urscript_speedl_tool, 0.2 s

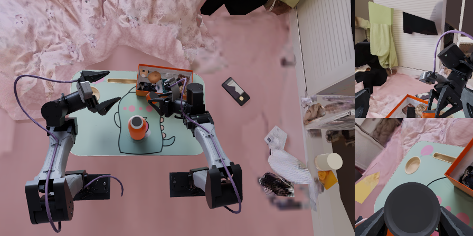R 43 977 306, -83 44 35, 56 60 57, 46. L -104 815 294, 90 -14 41, 42 1 -91, 88. Camera 1164, 13 96 23, 99 -13 0

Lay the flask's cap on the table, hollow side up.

speedl(in_tool([-0.110, 0.079, 0.023, -0.29, -0.23, -0.64]), a=5) # right
rq_move(251) # right
speedl(in_tool([-0.002, 0.002, 0.002, 0.00, 0.00, 0.00]), a=5) # left
rq_move(0) # left
